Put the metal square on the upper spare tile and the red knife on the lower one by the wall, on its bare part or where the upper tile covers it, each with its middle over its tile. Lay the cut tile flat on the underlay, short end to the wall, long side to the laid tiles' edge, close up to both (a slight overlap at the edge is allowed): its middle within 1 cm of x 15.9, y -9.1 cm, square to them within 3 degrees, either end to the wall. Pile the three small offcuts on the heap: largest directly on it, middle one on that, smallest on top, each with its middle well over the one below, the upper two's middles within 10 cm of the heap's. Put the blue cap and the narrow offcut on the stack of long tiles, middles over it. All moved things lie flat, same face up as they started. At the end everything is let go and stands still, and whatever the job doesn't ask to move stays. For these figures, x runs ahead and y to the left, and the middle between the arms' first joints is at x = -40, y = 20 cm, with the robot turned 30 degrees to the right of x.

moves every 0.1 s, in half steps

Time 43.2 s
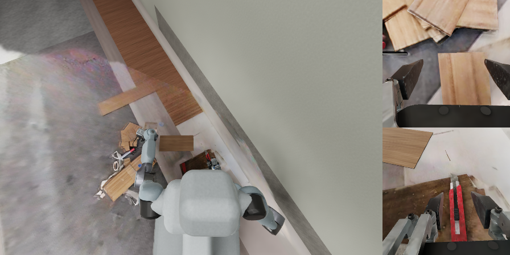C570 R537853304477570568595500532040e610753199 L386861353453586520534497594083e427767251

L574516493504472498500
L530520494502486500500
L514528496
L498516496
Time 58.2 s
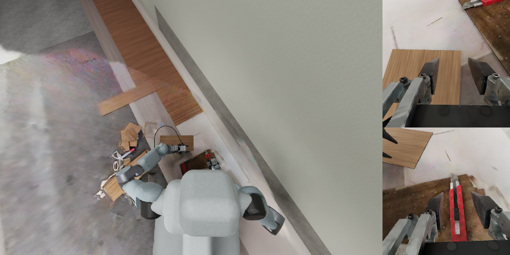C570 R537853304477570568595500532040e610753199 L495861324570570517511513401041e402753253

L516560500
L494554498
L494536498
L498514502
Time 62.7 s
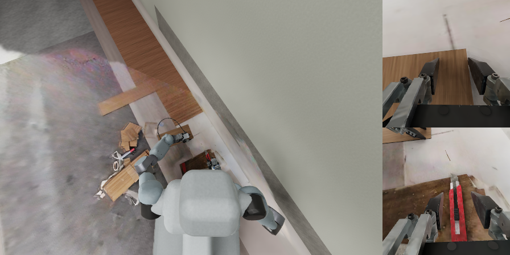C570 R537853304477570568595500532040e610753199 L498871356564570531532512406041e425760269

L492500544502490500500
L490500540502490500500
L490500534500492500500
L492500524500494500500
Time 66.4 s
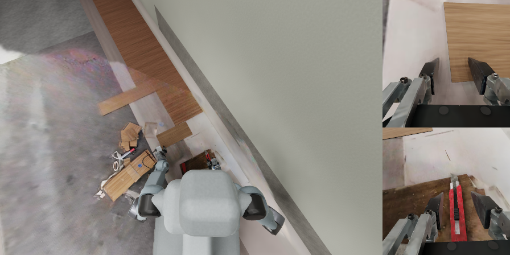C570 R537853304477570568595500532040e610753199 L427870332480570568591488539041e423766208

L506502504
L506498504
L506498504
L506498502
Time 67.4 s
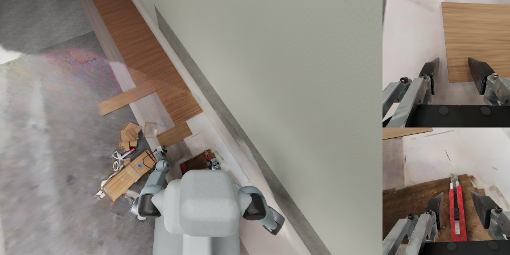C570 R537853304477570568595500532040e610753199 L428870333480570569591488539041e424766208

L500506498
L500506500
L500506500
L500506500
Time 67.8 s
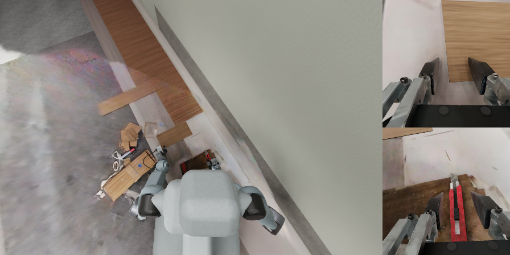C570 R537853304477570568595500532040e610753199 L428871333480570569591488539041e424766209

L500506500
L500506498
L500500500
hold
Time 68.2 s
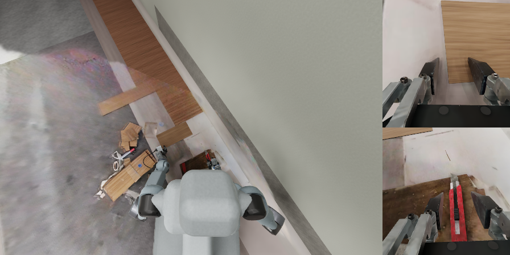C570 R537853304477570568595500532040e610753199 L428871333480570569591488539041e424767209

hold
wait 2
L502502502
L508502504
L516502506
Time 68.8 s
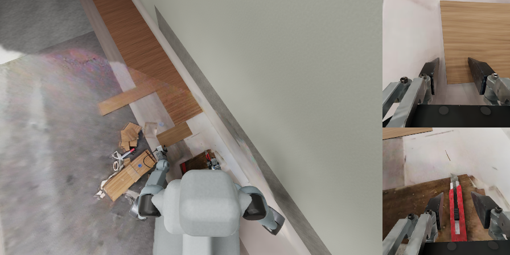C570 R537853304477570568595500532040e610753199 L429871334480570569591488539041e425767210

L520502508
L524502512
L526502514
L536502516
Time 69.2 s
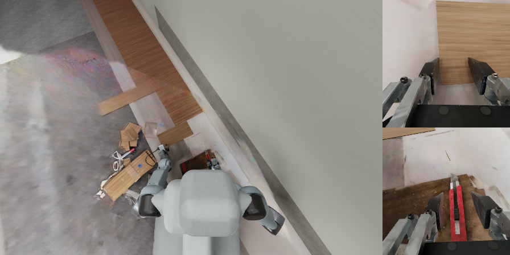C570 R537853304477570568595500532040e610753199 L433871336480570568591488539041e427768212

L536502516
L538502518
L540502520
L540502520
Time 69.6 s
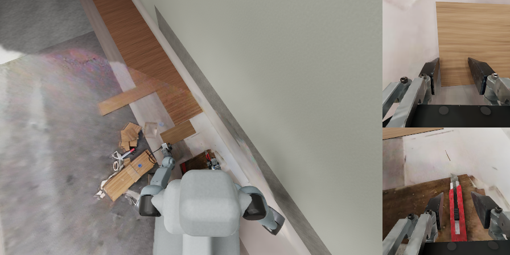C570 R537853304477570568595500532040e610753199 L439871340480570568591488539041e431770215

L540502520
L540502518e506506526
L540500518e504504528
L538500520
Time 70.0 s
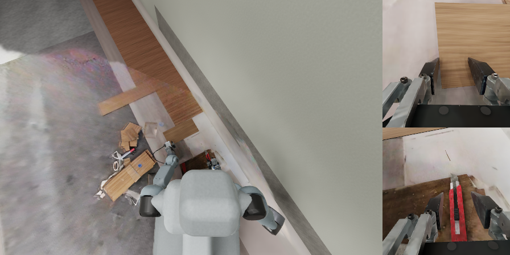C570 R537853304477570568595500532040e610753199 L446871344480570568591488539041e433772220

L538502520
L540500520
L538500520500498500500
L538500520e510504532
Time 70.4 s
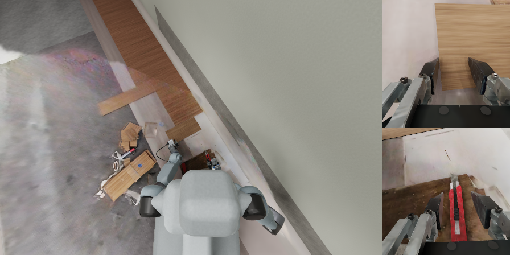C570 R537853304477570568595500532040e610753199 L453871348479570568591488540041e438773224

L542500520e506504536
L538500520502500500500
L536502520
L540502520
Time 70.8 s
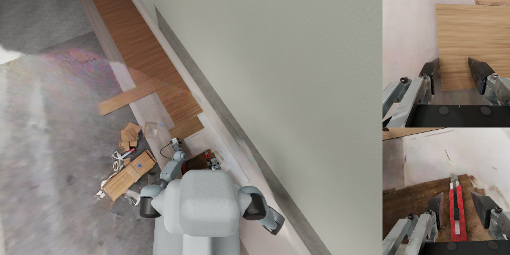C570 R537853304477570568595500532040e610753199 L460871352478570568590488541041e440774230

L536500520500498500500e510502536
L536500518e506500540
L540500520
L538502518
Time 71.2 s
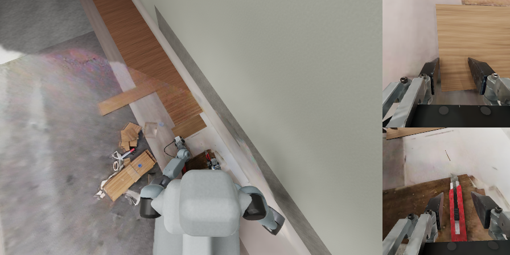C570 R537853304477570568595500532040e610753199 L466871356477570568590488542041e443774236

L540500520
L538500518e512498536
L536500518e508496540
L532500518
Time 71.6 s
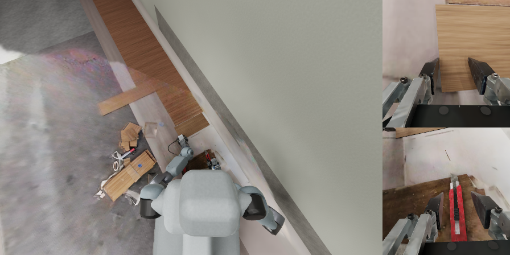C570 R537853304477570568595500532040e610753199 L473871359477570568590488542041e446774242

L530500516
L522500512
L516500508e496496524
L508502502e490496520
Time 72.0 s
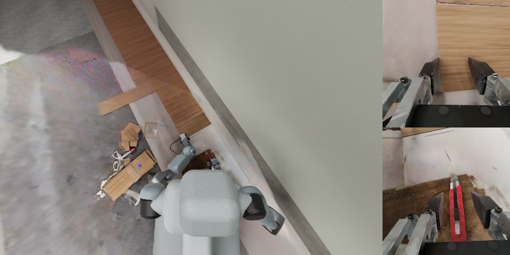C570 R537853304477570568595500532040e610753199 L477871361477570568590488543041e448773246

L504500502
hold
hold
hold
R516494500500500500508 L492494496
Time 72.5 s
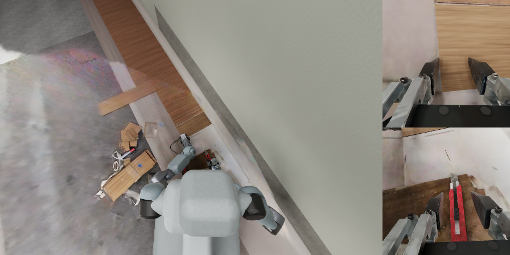C570 R538853304477570568595500532042e611753199 L477871361478570568590488542041e446773246

R532488500500500500508 L484488492
R554480503500500500519 L490464492498500500512
R562474501500500500515 L500442496498498500512e462494496
R566472503500502500522 L512414508502500498529e460492502
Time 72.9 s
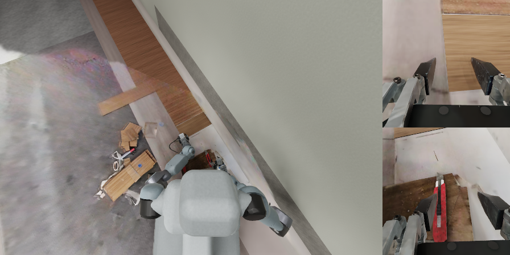C570 R549849304478570568595500532062e618747198 L475863360477571567590489543054e441773245

R562474501500500502515 L518400512504502500523
R548480502502500500515 L516420510504500498522
R536486502502500498508 L514448504502502498511
R514492500500500500505 L500480498500500500506
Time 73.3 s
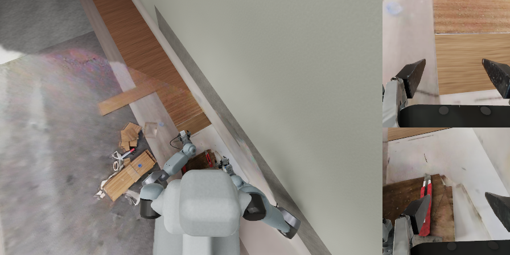C570 R557846304478570568595500531079e623741198 L478849362477570568590488542079e437772245

R506496500 L498494500
Le494498504
hold
hold
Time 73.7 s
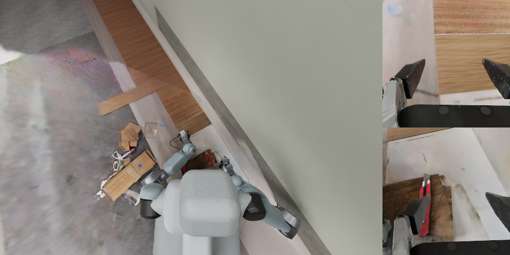C570 R558846304478570568595500532080e624740198 L478849361477570568590488542079e436772245

hold
hold
hold
hold
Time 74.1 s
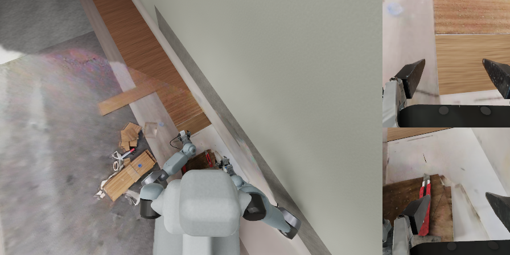C570 R558846304478570568595500531080e624740198 L477849361477570568590488542079e436772245

hold
hold
hold
hold
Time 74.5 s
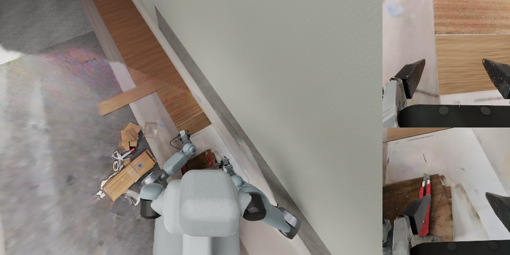C570 R558846304478570568595500532080e624740198 L477849361477570568590488542079e436772245

hold
hold
hold
hold
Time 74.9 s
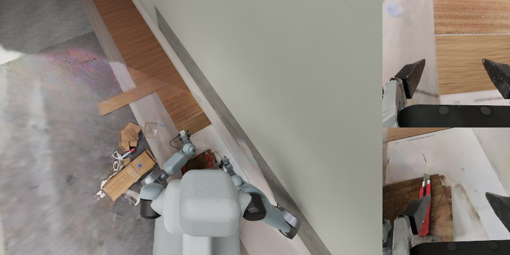C570 R558846304478570568595500532080e624740198 L477849361477570568590488542079e436772245

done
